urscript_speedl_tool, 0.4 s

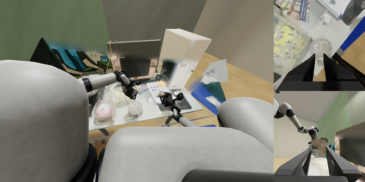R 175 415 362, -76 -65 9, 20 -10 98, 41. L -25 469 381, 26 95 15, 73 -9 -68, 24. Base. Camera 620, 0 72 69, 100 0 0

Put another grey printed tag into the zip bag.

speedl(in_tool([0.000, 0.000, 0.000, 0.00, 0.00, 0.00]), a=5) # right
rq_move(153) # right
speedl(in_tool([-0.064, -0.029, 0.088, 0.06, -0.39, -0.34]), a=5) # left
rq_move(189) # left
set_base([0.000, 0.000, 0.002])
